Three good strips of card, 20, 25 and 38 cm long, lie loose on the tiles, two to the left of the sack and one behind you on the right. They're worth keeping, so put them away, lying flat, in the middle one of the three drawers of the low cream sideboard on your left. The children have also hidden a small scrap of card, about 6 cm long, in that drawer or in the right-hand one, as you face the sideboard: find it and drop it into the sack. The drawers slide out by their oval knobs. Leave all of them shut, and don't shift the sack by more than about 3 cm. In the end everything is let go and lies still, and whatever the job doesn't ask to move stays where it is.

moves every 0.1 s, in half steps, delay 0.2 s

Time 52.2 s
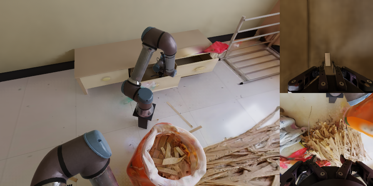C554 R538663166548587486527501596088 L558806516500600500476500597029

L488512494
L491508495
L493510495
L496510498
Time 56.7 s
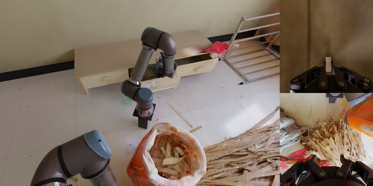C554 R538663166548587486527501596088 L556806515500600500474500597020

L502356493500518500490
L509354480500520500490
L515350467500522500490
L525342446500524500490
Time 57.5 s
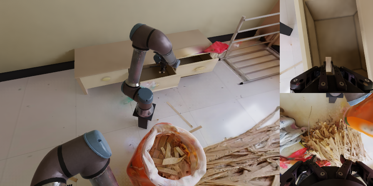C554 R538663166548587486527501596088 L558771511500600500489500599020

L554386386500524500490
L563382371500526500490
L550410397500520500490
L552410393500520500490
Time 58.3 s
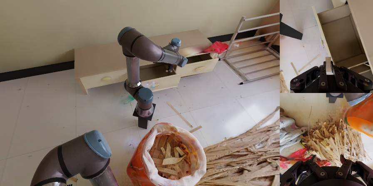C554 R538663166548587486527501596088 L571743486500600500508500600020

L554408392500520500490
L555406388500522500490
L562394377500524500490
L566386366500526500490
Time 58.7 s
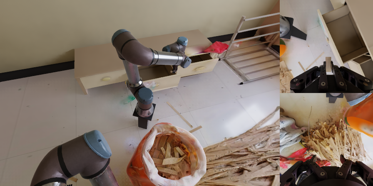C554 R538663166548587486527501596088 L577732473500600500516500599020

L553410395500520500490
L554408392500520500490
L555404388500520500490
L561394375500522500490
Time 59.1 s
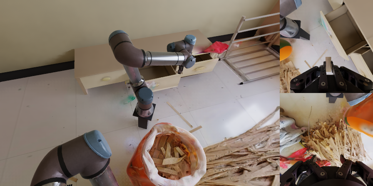C554 R538663166548587486527501596088 L584718457500600500526500596020

L550414400500518500490
L552410393500520500490
L554406389500522500490
L561394375500524500490
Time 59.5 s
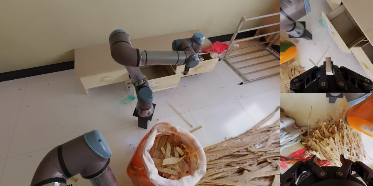C554 R538663166548587486527501596088 L591707444500600500534500594020

L561394375500524500490
L559398379500522500490
L543424411500516500490
L529452440500510500490
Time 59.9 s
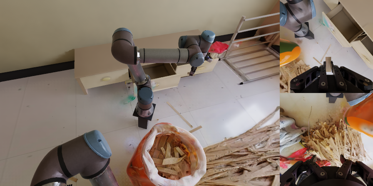C554 R538663166548587486527501596088 L597697432500600500541500591020

L518474465500506500490
L509488482
L506494492
L505498496
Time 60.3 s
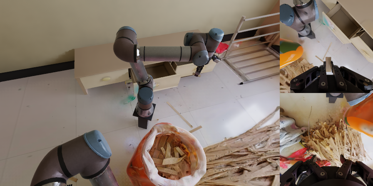C554 R538663166548587486527501596088 L601688422500600500547500588020

L503500497
hold
hold
hold
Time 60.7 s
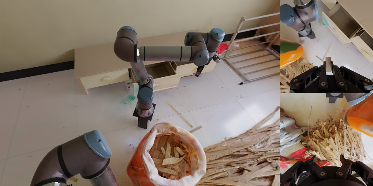C554 R538663166548587486527501596088 L602687421500600500548500588020

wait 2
L504500492
L512498464497504500490
L522498423495508497490
L532496368491514495490
L536492313487518493490
L527490258481524492490
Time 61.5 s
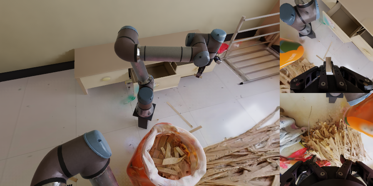C554 R538663166548587486527501596088 L603688417501600499549501587020

L516490298483518495490
L498488264479522496490
L473486233477526498490
L472488283482522500490
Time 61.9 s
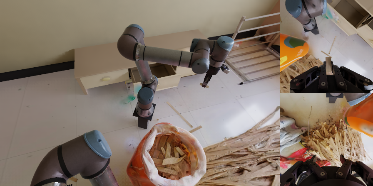C554 R538663166548587486527501596088 L608687393503600493556504583020

L443484247478526502490
L406480223477530506490
L416484277481524505490
L377480254479528509490
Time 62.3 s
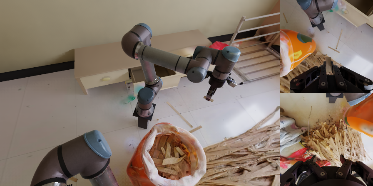C554 R538663166548587486527501596088 L605685364502599484564511576020

L400486324484520508490
L364482301482526512490
L326478291481530515490
L352480332485524513490
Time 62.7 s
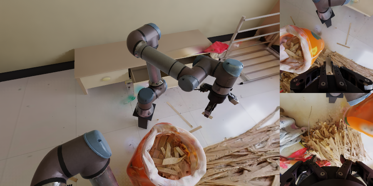C554 R538663166548587486527501596088 L593683336497597476571519568020

L322478330485528517490
L304476342487528519490
L286474352488530520490
L328480390491522518490
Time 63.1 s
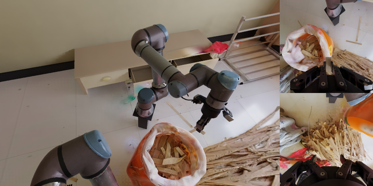C554 R538663166548587486527501596088 L574681314489595470577528558020

L337482411493520516490
L360484433496518514490
L388488452496514511490
L422490468498510507490
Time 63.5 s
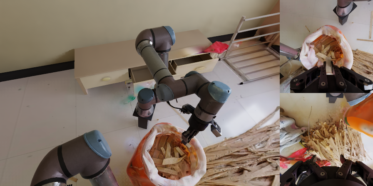C554 R538663166548587486527501596088 L554678299479592468580535549020

L452494482498506504490
L474496490
L486498496
L493500498
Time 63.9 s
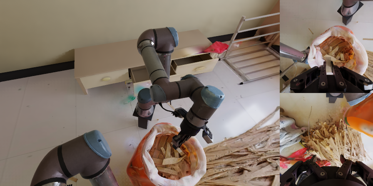C554 R538663166548587486527501596088 L542677294474591468581539544020

L496500501
hold
hold
hold
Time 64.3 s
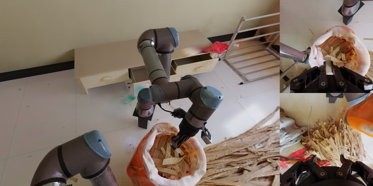C554 R538663166548587486527501596088 L540677293473591468581539544020

hold
hold
L502500499500500500514
L502500499500500500509
L502500499500500500509
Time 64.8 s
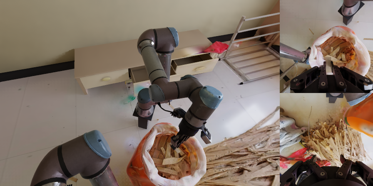C554 R538663166548587486527501596088 L540677293473591467581540544020

L502500499500500500509
L502500499500500500509
hold
hold
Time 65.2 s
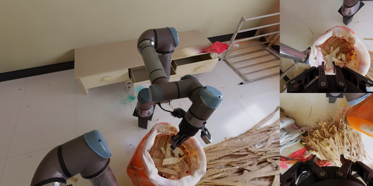C554 R538663166548587486527501596088 L540677293473591467581540544032

hold
hold
hold
hold
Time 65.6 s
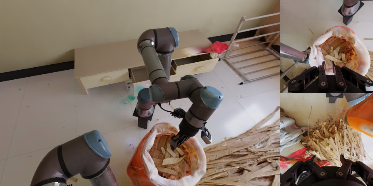C554 R538663166548587486527501596088 L540677293473591467581539544029

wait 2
L505488506
L510478512
L531452532505500496500
L552430551509500492500
L568414568515500487500
L583406579522500482500
L589402587525500480500
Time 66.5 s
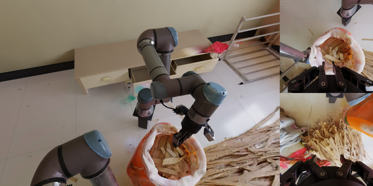C554 R538663166548587486527501596088 L544672296474591469581538544029

L592402590528500477500
L586408587526498479500
L581416581525498480500
L559440560517498486500
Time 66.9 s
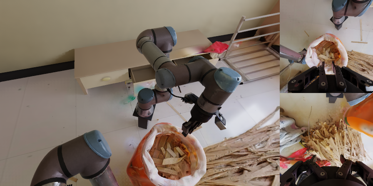C554 R538663166548587486527501596088 L554660306482596478584527547029

L540460540511500491500
L522478524507500496500
L512490511
L505496506
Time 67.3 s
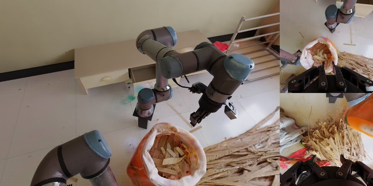C554 R538663166548587486527501596088 L562652313488598485585518550029

hold
hold
hold
hold
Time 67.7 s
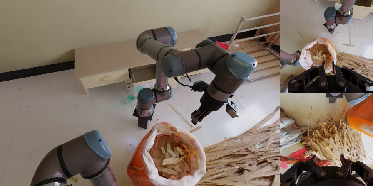C554 R538663166548587486527501596088 L563651314489598487585517550029

hold
L503504495
L517516486
L537536472500500497500
L562562459
L591592447499500496500
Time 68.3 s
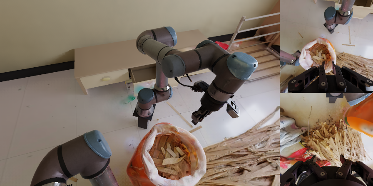C554 R538663166548587486527501596088 L563652314489598487585517550029

L621624440501500494500
L651656439501500494500
L679688447501500492500
L645654462
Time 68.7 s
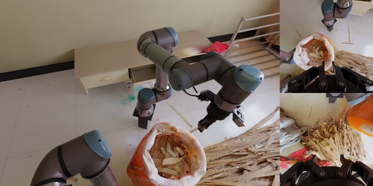C554 R538663166548587486527501596088 L573661308490599487585515550029

L661678479501500494500
L675704499502498493500
L642668506
L663704529
